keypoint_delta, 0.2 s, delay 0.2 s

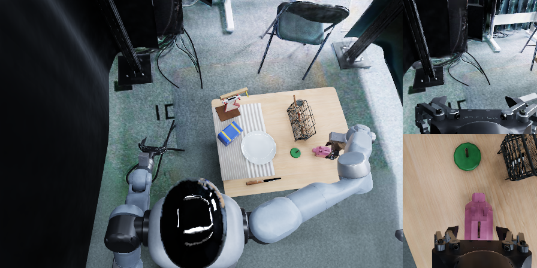R 708 1325 333, 1 100 0, 21 0 98, 69. L -229 1275 392, 10 56 82, 99 1 -12, 103. Camera 1393, 1 95 31, 100 -1 0

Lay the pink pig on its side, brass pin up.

R500503502511499548490500449
